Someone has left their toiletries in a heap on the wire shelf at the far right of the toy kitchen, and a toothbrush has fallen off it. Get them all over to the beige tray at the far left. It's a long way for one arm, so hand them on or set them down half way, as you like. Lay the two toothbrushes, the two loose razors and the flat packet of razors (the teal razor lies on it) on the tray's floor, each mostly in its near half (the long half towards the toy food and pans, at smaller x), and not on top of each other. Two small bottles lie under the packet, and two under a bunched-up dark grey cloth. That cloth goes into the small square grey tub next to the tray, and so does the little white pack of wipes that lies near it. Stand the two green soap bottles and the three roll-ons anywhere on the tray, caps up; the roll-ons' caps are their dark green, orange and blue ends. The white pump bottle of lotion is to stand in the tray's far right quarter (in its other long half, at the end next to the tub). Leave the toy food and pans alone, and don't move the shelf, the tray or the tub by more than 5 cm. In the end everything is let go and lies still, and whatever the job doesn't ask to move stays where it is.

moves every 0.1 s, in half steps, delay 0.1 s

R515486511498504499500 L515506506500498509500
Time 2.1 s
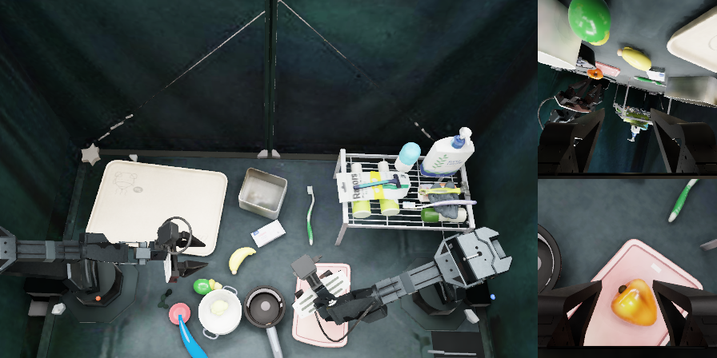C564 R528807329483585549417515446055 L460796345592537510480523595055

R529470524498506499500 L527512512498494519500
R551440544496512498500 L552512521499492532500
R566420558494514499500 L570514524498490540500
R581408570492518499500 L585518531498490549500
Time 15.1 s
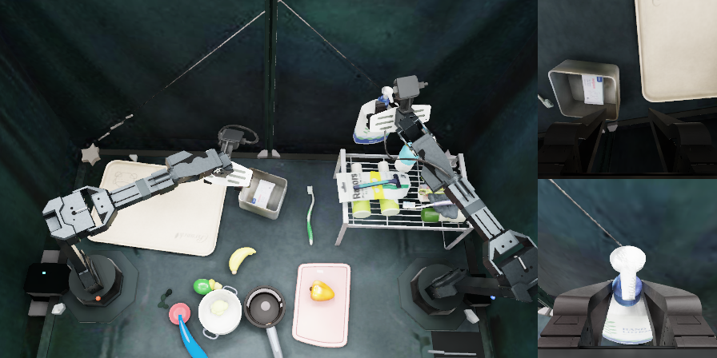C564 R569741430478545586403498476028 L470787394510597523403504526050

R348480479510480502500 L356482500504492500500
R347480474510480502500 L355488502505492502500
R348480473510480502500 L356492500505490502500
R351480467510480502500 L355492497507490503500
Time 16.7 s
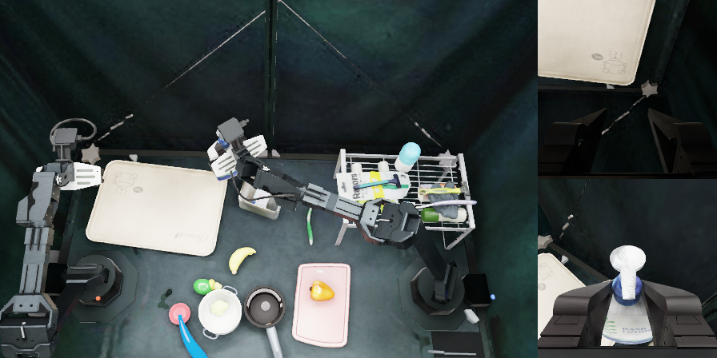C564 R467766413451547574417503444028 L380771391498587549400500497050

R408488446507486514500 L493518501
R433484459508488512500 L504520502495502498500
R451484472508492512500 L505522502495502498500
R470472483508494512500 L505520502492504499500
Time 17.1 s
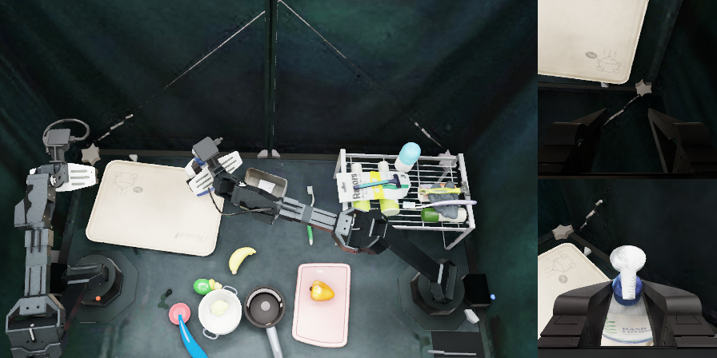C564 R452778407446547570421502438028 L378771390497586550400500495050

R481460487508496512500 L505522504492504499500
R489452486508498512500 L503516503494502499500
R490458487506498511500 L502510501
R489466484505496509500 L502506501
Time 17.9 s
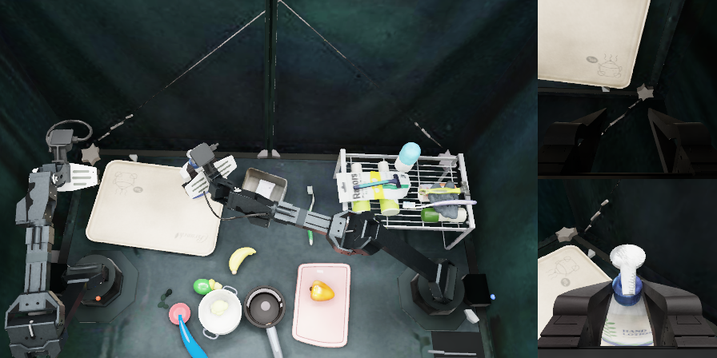C564 R448781408444542571422501438028 L378773391498588547400500497050

R497502481
R499500482
R500498480
R500498480
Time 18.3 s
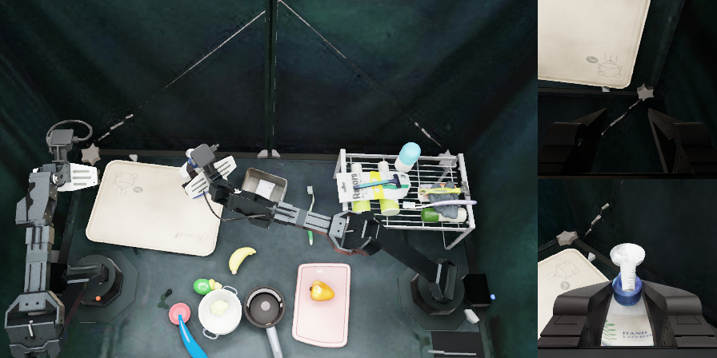C564 R448781408443539572422501438028 L378773391498588547400500497050

R500500480
R500498480
R500496480
R500498480
R499496478
R499498478
R500498480
R500498480
R500498480
R500498480
R499498478
R500498480
R500498480496498498527 L519498511499502497494
R500498480496498498527 L539496520498504495494
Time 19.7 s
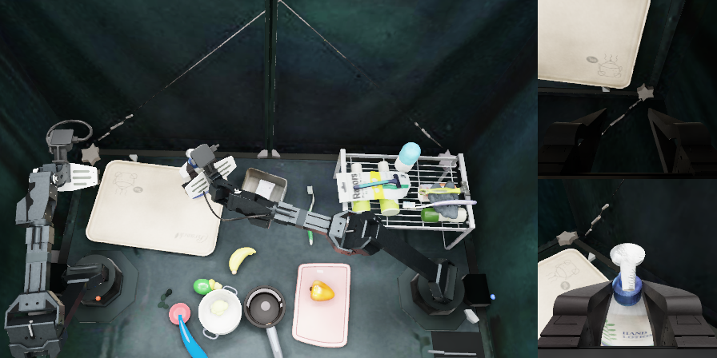C564 R448782408443540572422501437033 L378773391498588547400500496049

R500494480498498499517 L572488536494508493488
R502492486 L593478547495510491488
R511484481 L614474554495510491488
R517476472 L626470557497510492490
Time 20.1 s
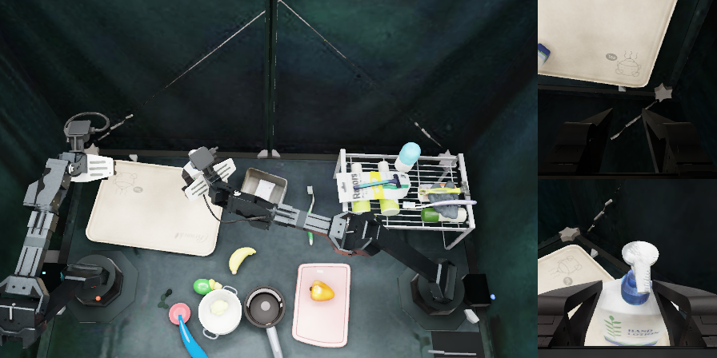C564 R448782406442541571423501436054 L391773397504590543400505499033

R524470465 L632470558497510492494
R529464463 L633472554496508494500
R540462439493504506500 L634474552494506493500
R549458419488508508500 L636476549494506493500
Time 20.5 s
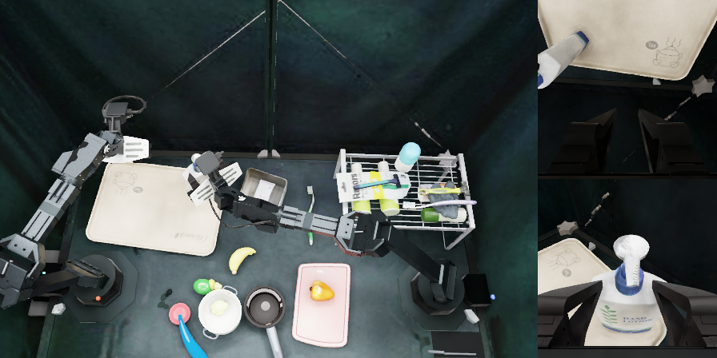C564 R453783402445543571422501438054 L414770407510592538401510503026

R568464395478520510500 L637482545496504494500
R585460387470530513500 L639484541496502494500
R607460401468540514500 L640490533496502494500
R621458418466546513500 L640496529496502494500
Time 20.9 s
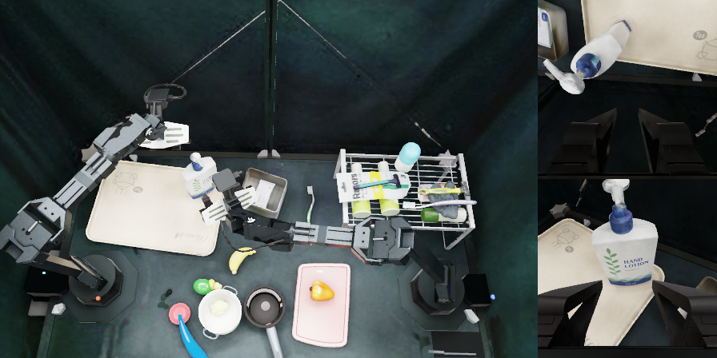C564 R466786385455555570413489452054 L439771415513593533401513503026

R635444450468548514500 L641502518496502494500
R644434471468548514500 L640510509496502494500
R646422492468548514500 L638516495497500492500
R647422503468546512500 L636520483497500492500
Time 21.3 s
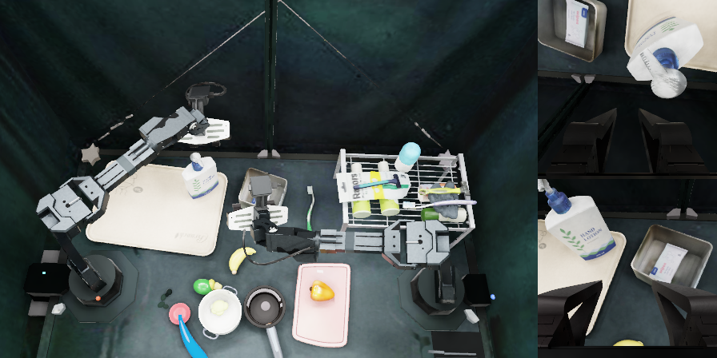C564 R489782376472568568404477484054 L464776418515595528401515502026

R648422517470544513500 L632524468499500493500
R649424524469546515500 L629528456499502493500
R651428520469546515500 L622528442500502491500
R650434516469546515500 L617530438500502491500
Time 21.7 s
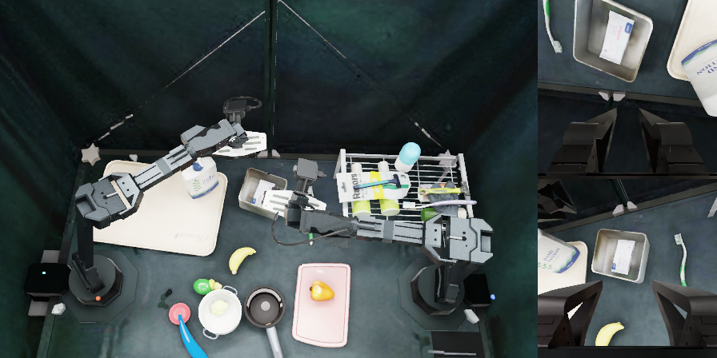C564 R514771377485580558406471516054 L487786412517596524401517500026

R650442511470546513500 L609530430501502492500
R651450509471548511500 L605530424501502492500
R653458506472550509500 L600530417501504492500
R653464504472550509500 L594532415501504494500
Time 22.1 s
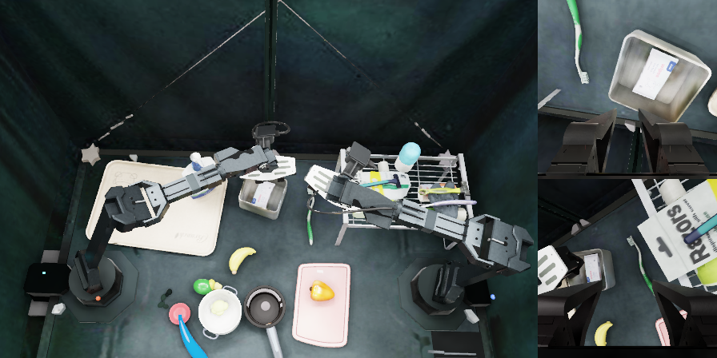C564 R540763378494589544417471547054 L506798399518596522402518500026

R655472500472550509500 L581528420502504495500
R654476498472550509500 L572524425502504495500
R654482491473550508500 L560512437502506495500
R652486488474550508500 L550506446502504495500
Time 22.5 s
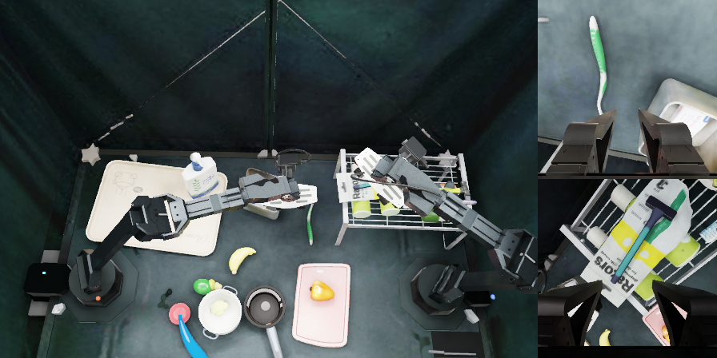C564 R567758378500596528438478575054 L520809384518596520402518502026

R651492485475550507500 L537496460502502495500
R649494485475552507500 L530490467502502495500
R637498482478550506500 L520476485502502495500
R626500481481548505500 L513468495502502495500
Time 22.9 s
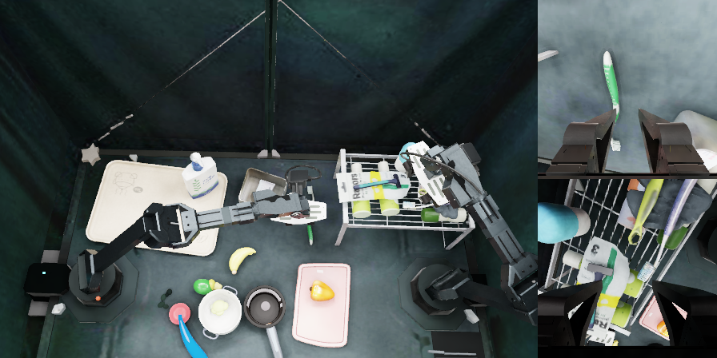C564 R594757375502599512466489593054 L525816377517597519401517504026

R605504480483540504500 L507462503503500493500
R591506481486534502500 L507460505503500493500
R567514486488526501500 L505460504503500493500
R549520489490520502500 L503460503502500495500
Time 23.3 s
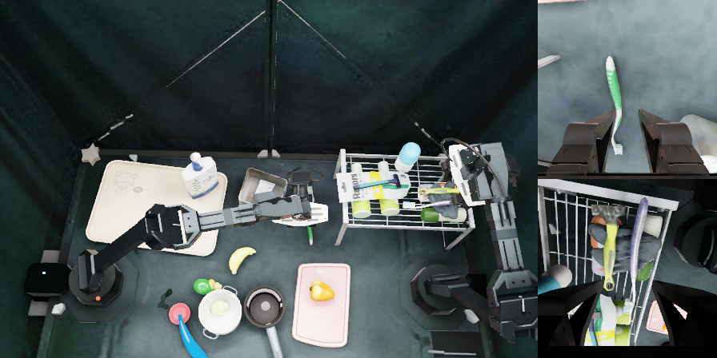C564 R612757372501600502490498599054 L526816376517597519401517504026

R527514494496508500500 L505462504502500495500
R512506497 L503464503502500495500
R504502500 L504470502501500494500
R504502502 L502480501
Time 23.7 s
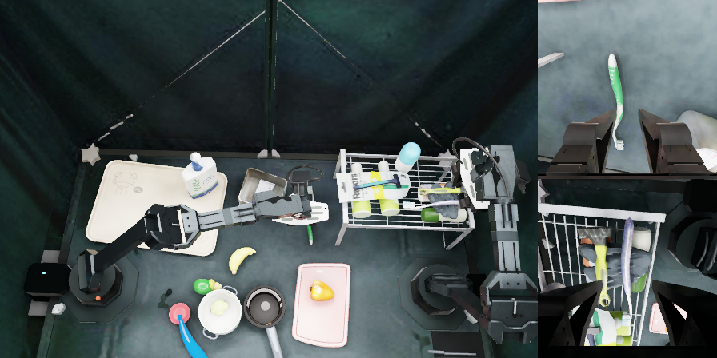C564 R617759370500600500496500600054 L526814376518596520402518504026

R503502503 L500490500
R503500503
R503500503
L498504499
